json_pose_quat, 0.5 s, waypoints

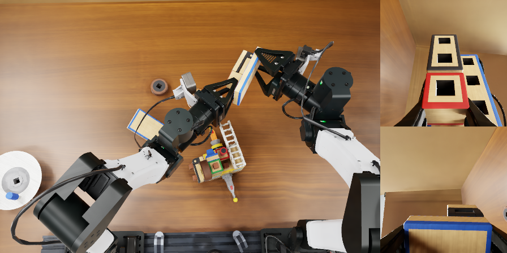R 412 -136 228, 68 72 -9, -7 -6 -100, 64. L 354 -73 212, 70 -71 0, 7 7 100, 31. Camera 33 30 903, 31 0 -95, -2 -100 0
{"right": {"position": [0.412, -0.136, 0.228], "rotation": [0.628, -0.684, 0.277, -0.245], "gripper": 0.064}, "left": {"position": [0.354, -0.073, 0.212], "rotation": [0.667, 0.640, 0.298, 0.237], "gripper": 0.031}}

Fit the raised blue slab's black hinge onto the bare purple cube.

{"right": {"rotation": [0.629, -0.684, 0.277, -0.245], "gripper": 0.053}, "left": {"position": [0.348, -0.065, 0.218], "rotation": [0.665, 0.644, 0.294, 0.237], "gripper": 0.054}}
